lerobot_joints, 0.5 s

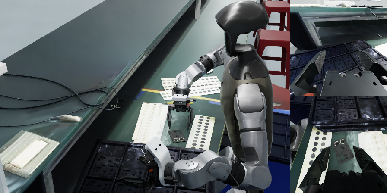R joints -19 -73 37 -26 33 18 43, 182 -91 40, 4 71 -71, 100 -8 -2, 60. L joints -1 42 42 -18 -27 45 -51, 295 280 151, 88 -36 -31, -37 -93 1, 82. Camera 176 995 764, 10 -87 -49, -99 -12 0
{"right_j1.pos": -19.4, "right_j2.pos": -73.4, "right_j3.pos": 37.0, "right_j4.pos": -26.0, "right_j5.pos": 33.4, "right_j6.pos": 17.6, "right_j7.pos": 42.8, "right_grip.pos": 73, "left_j1.pos": -1.4, "left_j2.pos": 41.7, "left_j3.pos": 41.7, "left_j4.pos": -18.2, "left_j5.pos": -27.4, "left_j6.pos": 44.7, "left_j7.pos": -51.0, "left_grip.pos": 100}

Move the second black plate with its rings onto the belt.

{"right_j1.pos": -32.3, "right_j2.pos": -61.5, "right_j3.pos": 42.3, "right_j4.pos": 3.6, "right_j5.pos": 20.8, "right_j6.pos": -8.2, "right_j7.pos": 70.5, "right_grip.pos": 72, "left_j1.pos": -1.4, "left_j2.pos": 41.7, "left_j3.pos": 41.7, "left_j4.pos": -18.2, "left_j5.pos": -27.4, "left_j6.pos": 44.7, "left_j7.pos": -51.0, "left_grip.pos": 100}
